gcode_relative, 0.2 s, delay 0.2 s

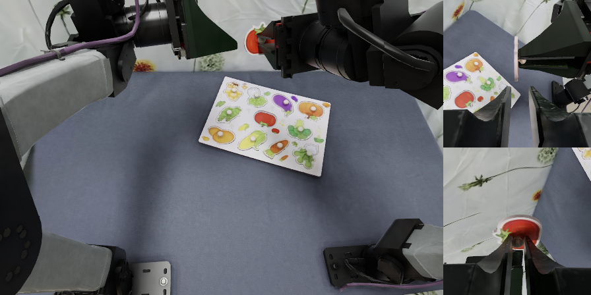R 330 -35 274, 83 13 -55, -54 -10 -84, 13. L 332 30 273, 16 -99 -1, -83 -14 54, 19. Camera -25 77 565, 48 -7 -88, -8 -100 4

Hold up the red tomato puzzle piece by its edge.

T1 G91 G1 X0.0 Y0.0 Z0.0 A0.0 B0.0 C0.0 S0.0
T2 G91 G1 X0.9 Y-4.7 Z-0.1 A0.0 B0.0 C0.0 S19.6
